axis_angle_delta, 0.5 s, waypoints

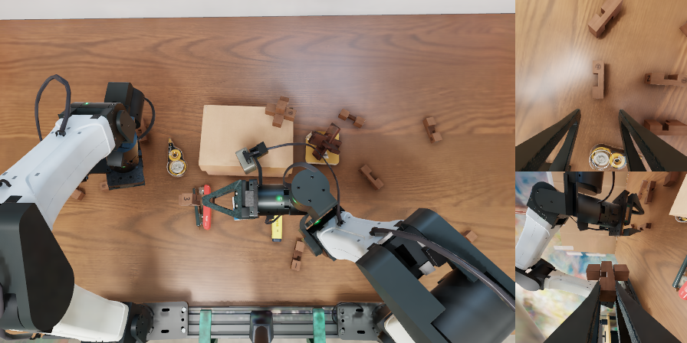R 228 95 162, -1 100 -3, 9 -3 -100, 17. L 307 302 54, -9 33 -94, 97 23 -1, 52. Camera 145 4 705, 25 1 -97, 0 -100 -1

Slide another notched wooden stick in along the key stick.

right gripper: 0.0
left position: -1.7 2.5 -3.6; rotation: 0.16 0.96 0.22 1.9; gripper: 5.2
